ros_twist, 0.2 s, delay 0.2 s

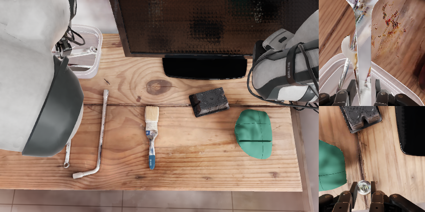R 460 -386 115, -1 -1 -100, 99 -13 0, 24. L 598 267 98, -20 23 -95, 87 50 -6, 34. Camera 153 -60 884, 31 1 -95, 1 -100 0

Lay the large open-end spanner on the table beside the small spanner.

right_twist: {linear: {x: 0.000, y: 0.000, z: 0.000}, angular: {x: 0.00, y: 0.00, z: 0.00}}
right_gripper: {position: 0.000}
left_twist: {linear: {x: 0.000, y: 0.000, z: 0.002}, angular: {x: 0.02, y: 0.02, z: 0.06}}
left_gripper: {position: 0.000}
